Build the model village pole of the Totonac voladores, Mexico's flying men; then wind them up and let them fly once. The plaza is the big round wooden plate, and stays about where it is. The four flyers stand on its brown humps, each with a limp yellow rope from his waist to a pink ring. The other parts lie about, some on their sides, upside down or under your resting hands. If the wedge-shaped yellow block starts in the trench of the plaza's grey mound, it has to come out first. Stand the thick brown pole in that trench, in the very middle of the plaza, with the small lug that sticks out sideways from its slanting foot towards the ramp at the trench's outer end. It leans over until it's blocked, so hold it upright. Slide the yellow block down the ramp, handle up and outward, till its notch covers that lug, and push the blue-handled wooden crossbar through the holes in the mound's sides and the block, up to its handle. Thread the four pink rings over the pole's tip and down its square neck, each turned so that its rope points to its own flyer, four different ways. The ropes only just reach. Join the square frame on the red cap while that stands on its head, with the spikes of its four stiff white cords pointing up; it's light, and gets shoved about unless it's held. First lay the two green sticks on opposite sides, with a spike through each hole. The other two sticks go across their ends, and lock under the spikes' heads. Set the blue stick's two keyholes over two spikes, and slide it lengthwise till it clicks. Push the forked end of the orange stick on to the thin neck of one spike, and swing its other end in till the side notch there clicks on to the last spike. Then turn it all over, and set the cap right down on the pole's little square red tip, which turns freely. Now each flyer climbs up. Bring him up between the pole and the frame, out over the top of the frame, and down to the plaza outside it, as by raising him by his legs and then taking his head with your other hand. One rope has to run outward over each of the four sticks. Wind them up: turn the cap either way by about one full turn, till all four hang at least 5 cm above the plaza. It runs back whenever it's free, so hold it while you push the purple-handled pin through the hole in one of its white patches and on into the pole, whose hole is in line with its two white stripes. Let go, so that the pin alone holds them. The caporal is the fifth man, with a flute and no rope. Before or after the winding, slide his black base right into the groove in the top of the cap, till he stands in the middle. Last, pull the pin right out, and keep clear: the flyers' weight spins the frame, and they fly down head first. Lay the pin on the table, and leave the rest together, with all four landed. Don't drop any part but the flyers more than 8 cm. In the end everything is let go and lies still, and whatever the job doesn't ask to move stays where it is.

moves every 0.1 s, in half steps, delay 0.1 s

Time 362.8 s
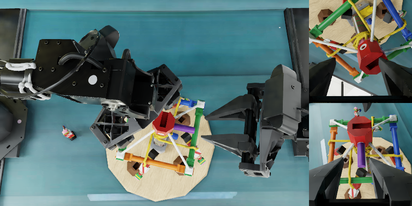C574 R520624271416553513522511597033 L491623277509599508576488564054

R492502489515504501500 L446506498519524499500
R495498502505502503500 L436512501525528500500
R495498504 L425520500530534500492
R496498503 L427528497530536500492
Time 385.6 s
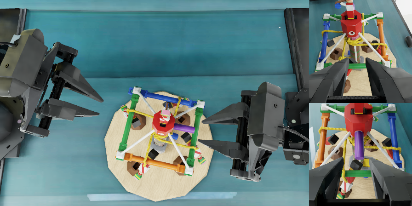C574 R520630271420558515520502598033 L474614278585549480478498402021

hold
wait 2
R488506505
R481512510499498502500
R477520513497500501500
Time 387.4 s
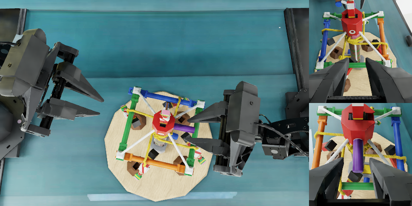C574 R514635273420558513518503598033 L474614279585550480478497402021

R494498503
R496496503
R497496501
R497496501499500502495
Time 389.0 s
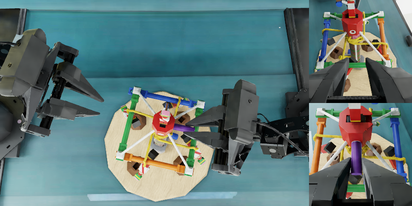C574 R513635273420558514519504598013 L474614279585550480478497402021

hold
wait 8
R507500499
R513502498
R514500496
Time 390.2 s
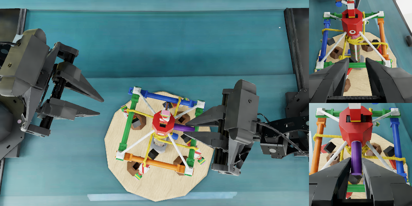C574 R514635273420558514520504598013 L474614279585550480478497402021

R518502496
R522500494
R522500494
R500500500
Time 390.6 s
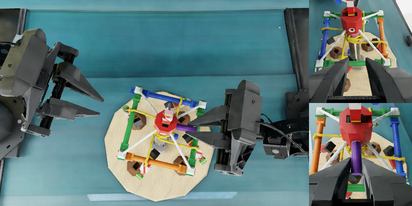C574 R515635273420558514520504598013 L474614279585550480478497402021

R500500500
hold
hold
hold
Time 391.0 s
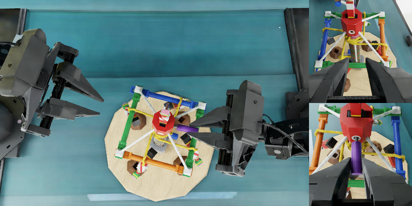C574 R515635273420558514520504598013 L474614279585550480478497402021

hold
hold
hold
hold
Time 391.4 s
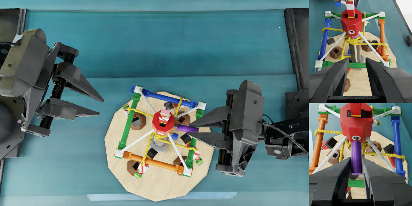C574 R515635273420558514520504598013 L474614279585550480478497402021

hold
hold
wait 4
R507500499
R513500498
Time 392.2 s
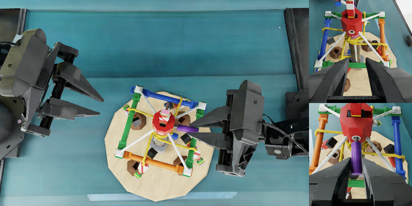C574 R515635273420558514520504598013 L474614279585550480478497402021

R514500496
R514500496
R516500495
R514502496
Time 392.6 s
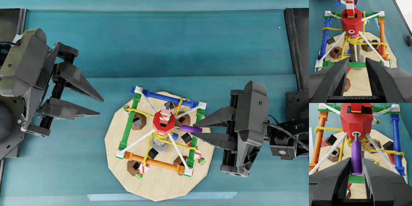C574 R518635272420558514519504598013 L474614279585550480478497402021

R514502496
R516504495
R514504496
R515504494
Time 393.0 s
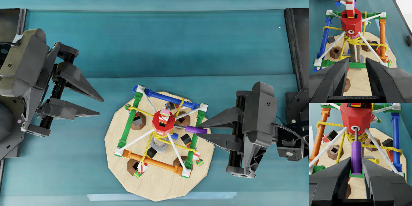C574 R520635272419557514519504598013 L474614279585550480478497402021

R515506492
R514506491
R515508492
R515508492
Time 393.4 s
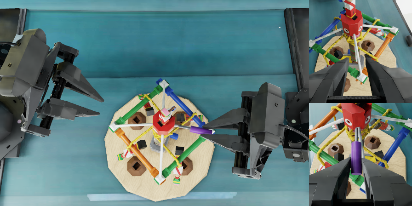C574 R522634272419557514520504598013 L474614279585550480478497402021

R514508491
R508508493
R504508497
R502508496
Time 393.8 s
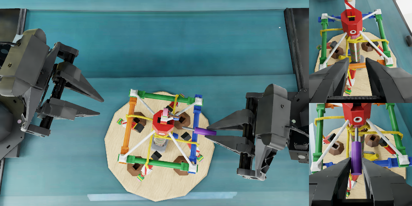C574 R524634271419557514520504598013 L474614279585550480478497402021

R502506496
R502508496
R501508498
R501504498
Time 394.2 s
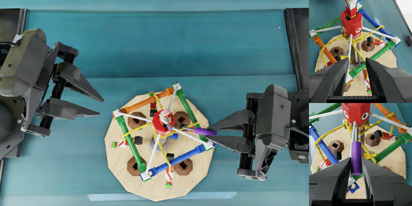C574 R524635271419557514520504598013 L474614279585550480478497402021

R499504497
hold
hold
hold
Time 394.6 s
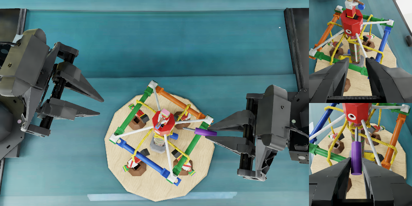C574 R524635271419558514520504598013 L474614279585550480478497402021

hold
hold
hold
hold
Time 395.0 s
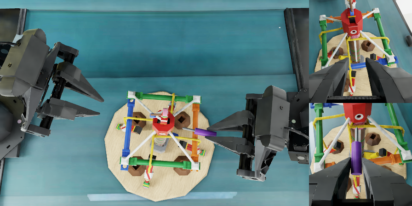C574 R524635271420558514520504598013 L474614279585550480478497402021

hold
hold
hold
hold
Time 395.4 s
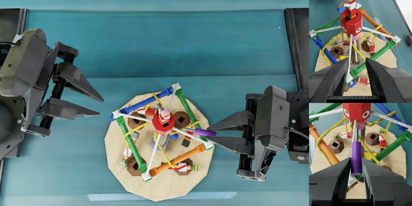C574 R524635271420558514520504598013 L474614279585550480478497402021

hold
hold
hold
hold
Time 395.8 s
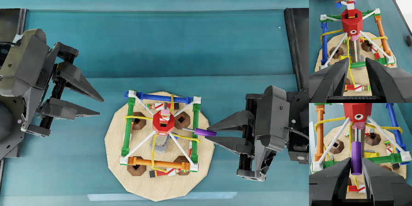C574 R524635271420558514520504598013 L474614279585550480478497402021

hold
hold
hold
R529502493501498498490
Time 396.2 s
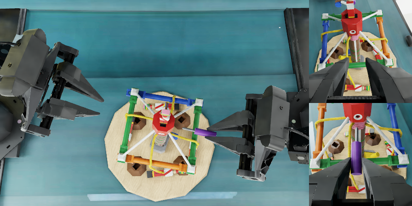C574 R524635271420558514520504598013 L474614279585550480478497402021

R559502484
R567508468495482497490
R562518461489470494490
R549526460488462493490
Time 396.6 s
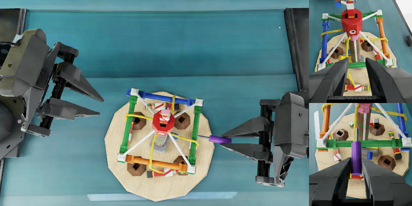C574 R533637267420560507513505599013 L474614279585550480478497402021

R542528461488460493490
R538530459488460498490
R536530458486464501490
R534540455487462507490
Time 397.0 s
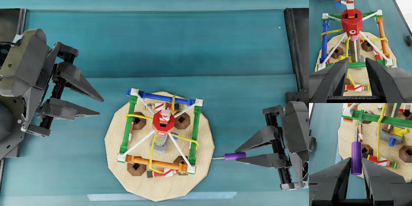C574 R541643259423562483487511599013 L474614279585550480478497402021

R530552453489462508490
R518536471493478505490
R505542478495486502490
R500560475499484502490
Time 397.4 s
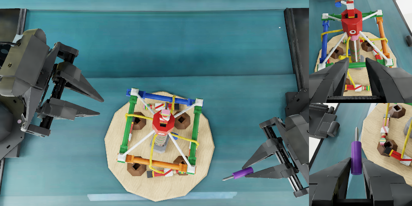C574 R546650252427558465467514593013 L474614279585550480478497402021

R496576473500480500490
R496552482500488500490
R498550483500486500490
R498562478500484500490
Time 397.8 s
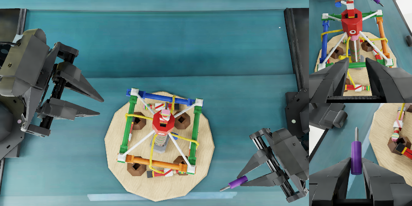C574 R546660247430558459458513590013 L474614279585550480478497402021

R498576474502480501490
R500552484502488501490
R500552484506490506490
R497562480510490507490
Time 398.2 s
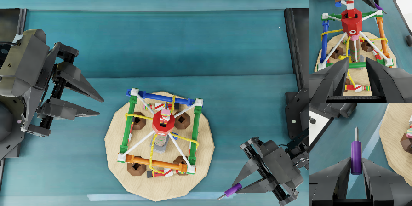C574 R546671243434559453449511585013 L474614279585550480478497402021

R501572473511488508490
R499576481508492507490
R500578491506496506490
R500562500
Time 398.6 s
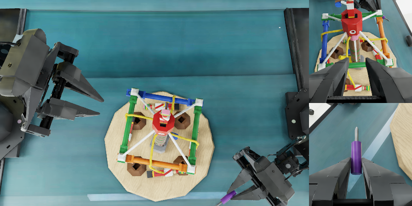C574 R546684239435559451442503581013 L474614279585550480478497402021

R501544503
R500526504
R502516505
R502510505
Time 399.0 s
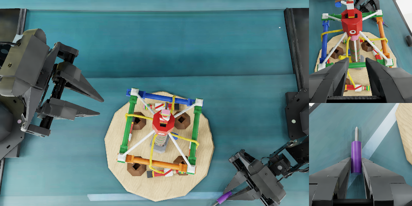C574 R546692238435559452441502581013 L474614279585550480478497402021

R501506503
R502504505
hold
R502498505
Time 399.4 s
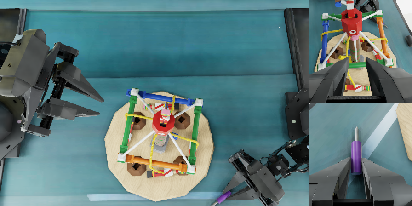C574 R546693239435559452442502581013 L474614279585550480478497402021

R502498505
R502498505501502503519
R501498503501502503519
R502498501500500500514
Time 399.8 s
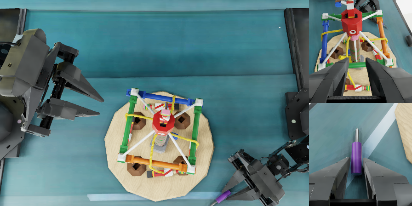C574 R545693239434558452442501581023 L474614279585550480478497402021

hold
hold
hold
hold
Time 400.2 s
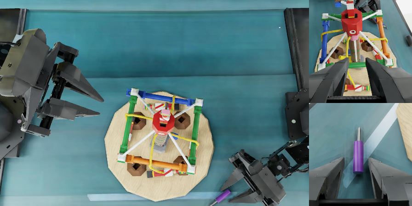C574 R546693239435559452441501581031 L474614279585550480478497402021

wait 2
R508484507
R519472515
R526454519
R530444521
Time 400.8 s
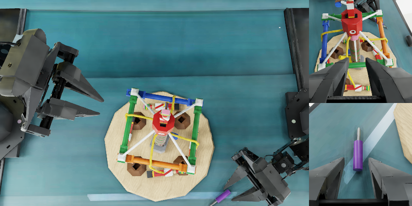C574 R548689240435558452441501581031 L474614279585550480478497402021

R528428520
R528418520
R518446512
R508480507
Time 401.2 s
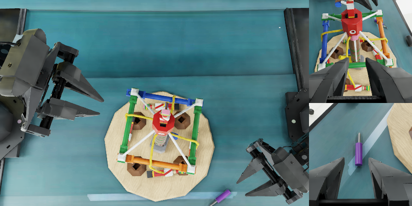C574 R553676244434558452442501581031 L474614279585550480478497402021

hold
hold
hold
R498504499
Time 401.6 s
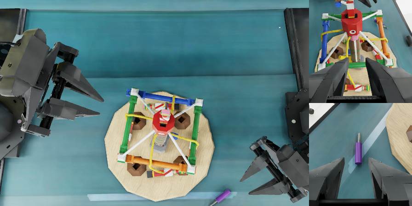C574 R554675244434558452441501581031 L474614279585550480478497402021

hold
hold
hold
hold
hold
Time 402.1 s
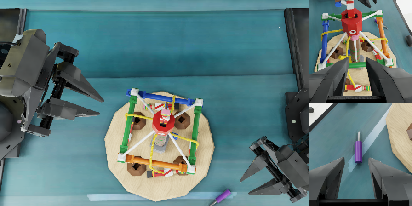C574 R554675244435559452442501581031 L474614279585550480478497402021

R499496497
R498498499
hold
hold
hold
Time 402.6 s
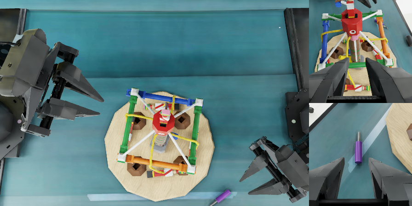C574 R553675244435559452442501581031 L474614279585550480478497402021

hold
hold
hold
hold
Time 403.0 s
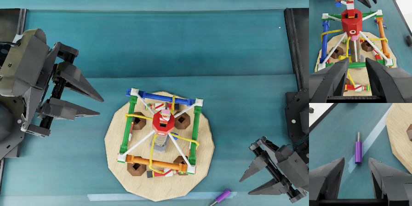C574 R553675244435559452442501581031 L474614279585550480478497402021

hold
hold
hold
hold
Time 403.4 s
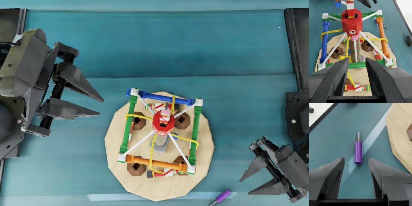C574 R553675244435559452442501581031 L474614279585550480478497402021

hold
hold
hold
